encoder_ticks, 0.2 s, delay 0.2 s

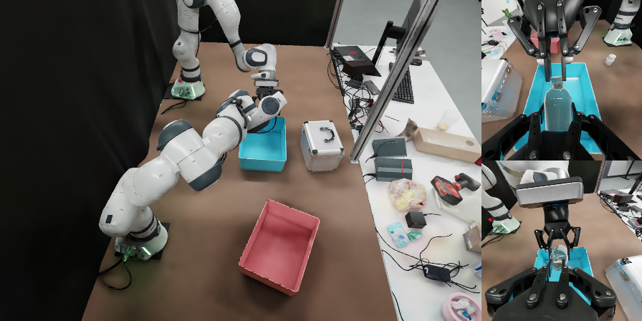R joints -6 41 60 -106 0 159 -50, 474 75 250, -2 70 -71, 100 -3 -6, 23. L joints -11 11 -22 -128 -67 145 114, 473 122 191, 1 -70 -71, -100 0 -1, 55. Camera 431 -981 1180, -5 62 -78, 100 8 0
1985,2513,2728,844,2052,3858,1476,23,1928,2176,1795,597,1285,3693,3345,55

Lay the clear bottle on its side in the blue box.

1916,2452,2758,793,2035,3825,1468,0,1940,2185,1798,592,1277,3682,3371,15
